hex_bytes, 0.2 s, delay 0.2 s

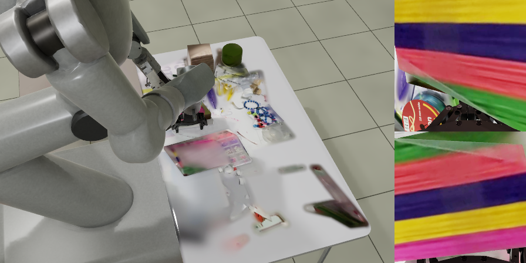R -20 1075 877, -5 97 24, 98 1 18, 69. L -59 1082 995, 54 84 -12, -81 47 -35, 0. Camera 1101, 0 78 62, 100 0 0

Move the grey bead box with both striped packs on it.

8157FD7C57F380C80300080D7E17CA7F97F1807FFF
